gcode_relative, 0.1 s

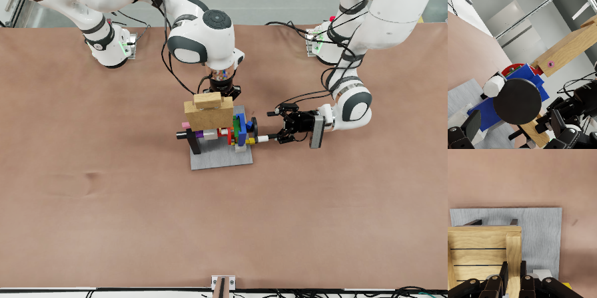R 362 10 151, 7 1 -100, -11 99 0, 18. L 461 165 169, 11 -99 0, -56 -6 83, 89. Camera 827 30 932, -34 -2 -94, 0 100 -2

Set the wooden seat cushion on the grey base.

T1 G91 G1 X-0.4 Y0.0 Z-0.5 A0.0 B-0.4 C0.0 S0.0
